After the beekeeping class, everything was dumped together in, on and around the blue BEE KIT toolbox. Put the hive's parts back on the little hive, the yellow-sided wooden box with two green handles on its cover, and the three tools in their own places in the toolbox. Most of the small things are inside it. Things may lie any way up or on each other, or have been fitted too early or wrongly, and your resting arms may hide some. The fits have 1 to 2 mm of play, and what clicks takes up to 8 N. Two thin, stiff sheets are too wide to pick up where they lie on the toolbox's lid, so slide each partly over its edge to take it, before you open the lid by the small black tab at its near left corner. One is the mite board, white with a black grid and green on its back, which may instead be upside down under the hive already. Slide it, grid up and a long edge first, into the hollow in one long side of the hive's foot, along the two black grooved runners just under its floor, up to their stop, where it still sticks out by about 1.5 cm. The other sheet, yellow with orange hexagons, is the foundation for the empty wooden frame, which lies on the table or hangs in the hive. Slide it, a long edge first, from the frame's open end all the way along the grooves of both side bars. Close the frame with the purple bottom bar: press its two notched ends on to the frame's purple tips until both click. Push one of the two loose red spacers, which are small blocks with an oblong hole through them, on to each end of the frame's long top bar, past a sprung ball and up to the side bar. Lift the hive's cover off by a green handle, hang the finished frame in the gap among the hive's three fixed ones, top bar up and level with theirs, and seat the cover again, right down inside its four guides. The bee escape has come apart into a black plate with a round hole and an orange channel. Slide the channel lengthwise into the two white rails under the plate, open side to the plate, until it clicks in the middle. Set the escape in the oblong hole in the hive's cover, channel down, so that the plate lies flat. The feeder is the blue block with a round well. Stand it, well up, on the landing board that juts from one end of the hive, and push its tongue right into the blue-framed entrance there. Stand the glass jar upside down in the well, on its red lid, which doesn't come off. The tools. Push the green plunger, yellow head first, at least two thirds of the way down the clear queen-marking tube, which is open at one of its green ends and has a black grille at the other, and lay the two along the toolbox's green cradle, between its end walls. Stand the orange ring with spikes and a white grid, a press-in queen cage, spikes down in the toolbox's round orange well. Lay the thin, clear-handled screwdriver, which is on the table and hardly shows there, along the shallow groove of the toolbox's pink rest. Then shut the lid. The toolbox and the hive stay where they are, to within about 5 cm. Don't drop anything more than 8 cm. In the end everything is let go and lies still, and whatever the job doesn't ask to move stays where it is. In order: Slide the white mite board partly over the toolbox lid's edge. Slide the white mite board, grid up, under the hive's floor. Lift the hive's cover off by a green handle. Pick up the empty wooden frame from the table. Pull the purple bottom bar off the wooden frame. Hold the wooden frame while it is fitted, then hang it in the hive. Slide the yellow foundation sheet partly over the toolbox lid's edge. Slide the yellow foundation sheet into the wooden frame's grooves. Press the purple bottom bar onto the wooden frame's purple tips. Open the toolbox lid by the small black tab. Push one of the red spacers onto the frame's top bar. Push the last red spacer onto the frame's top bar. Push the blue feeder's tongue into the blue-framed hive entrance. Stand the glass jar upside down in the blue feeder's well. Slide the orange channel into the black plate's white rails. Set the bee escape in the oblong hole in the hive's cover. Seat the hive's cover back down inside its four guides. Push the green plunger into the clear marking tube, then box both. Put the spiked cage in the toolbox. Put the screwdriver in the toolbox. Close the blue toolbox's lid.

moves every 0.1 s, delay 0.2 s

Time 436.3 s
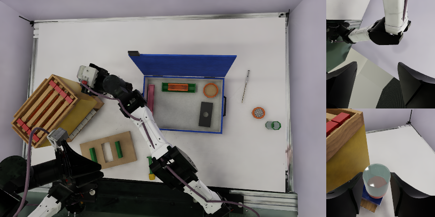C582 R402681294405504530530498595044 L441642221584547526530419549068

R495499495502498502490
R495497495502498502490
R495496495502498502490
R495496495502498502490
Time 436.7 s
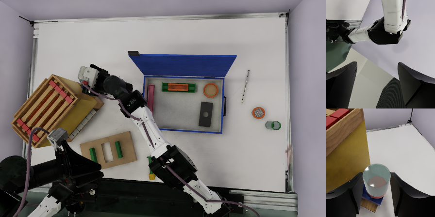C582 R402683294405504530530498595044 L441642221584547526530419549068

R495497495501498502490
R496498496
R498500498
hold
